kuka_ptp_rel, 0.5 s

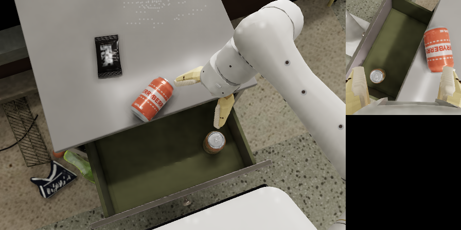R joints -20 11 41 66 16 98 -90, 409 -113 124, -9 45 -89, 91 40 11, 124. Camera 245 6 830, 22 -8 -97, -34 -94 0

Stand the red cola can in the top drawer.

PTP_REL {A1 8.82, A2 11.65, A3 -7.46, A4 -7.40, A5 12.17, A6 -1.68, A7 -1.56}
GRIP(125.2)
